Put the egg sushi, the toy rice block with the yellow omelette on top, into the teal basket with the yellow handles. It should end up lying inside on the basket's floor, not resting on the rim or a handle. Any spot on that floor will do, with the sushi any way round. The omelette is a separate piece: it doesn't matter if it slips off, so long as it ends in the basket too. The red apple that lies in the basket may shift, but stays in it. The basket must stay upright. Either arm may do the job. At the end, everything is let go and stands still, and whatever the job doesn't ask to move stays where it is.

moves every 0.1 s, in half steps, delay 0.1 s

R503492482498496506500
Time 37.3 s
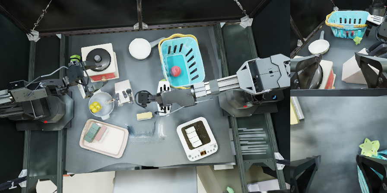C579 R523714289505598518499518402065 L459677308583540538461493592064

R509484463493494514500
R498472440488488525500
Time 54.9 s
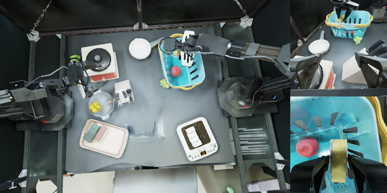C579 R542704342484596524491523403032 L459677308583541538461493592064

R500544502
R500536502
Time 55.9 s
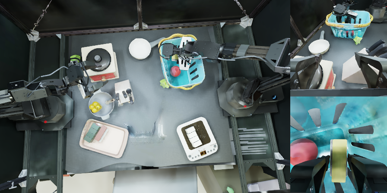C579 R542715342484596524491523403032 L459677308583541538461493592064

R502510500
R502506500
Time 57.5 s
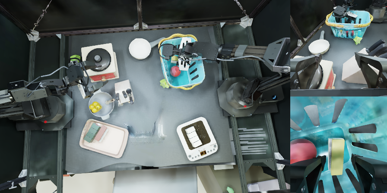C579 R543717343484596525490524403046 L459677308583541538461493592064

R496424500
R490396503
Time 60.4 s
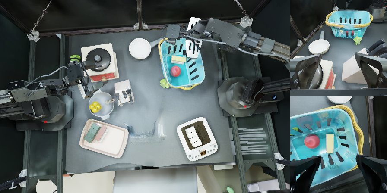C579 R543681342485596524489523403064 L459677308583541538461493592064

R496492502
R496494500
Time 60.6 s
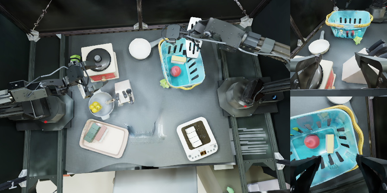C579 R543681342484596524489523403064 L459677308583541538461493592064

done
